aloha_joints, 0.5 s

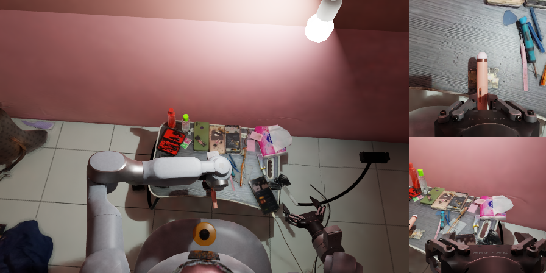R joints -119 75 71 135 20 -32 -36, 302 -332 227, 79 21 -58, 26 -97 0, 102. L joints -5 -75 73 -91 -158 0 -74, 372 -36 56, 1 1 -100, 15 -99 -1, 17. Camera 76 0 1309, 40 0 -92, 2 -100 1
[-0.087, -1.300, 1.272, -1.593, -2.754, -0.005, -1.287, 0.17, -2.079, 1.306, 1.237, 2.359, 0.345, -0.559, -0.632, 1.00]

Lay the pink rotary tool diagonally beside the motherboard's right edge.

[0.045, -1.417, 1.146, -1.516, -2.714, -0.356, -1.380, 0.00, -2.079, 1.306, 1.237, 2.359, 0.345, -0.559, -0.632, 1.00]
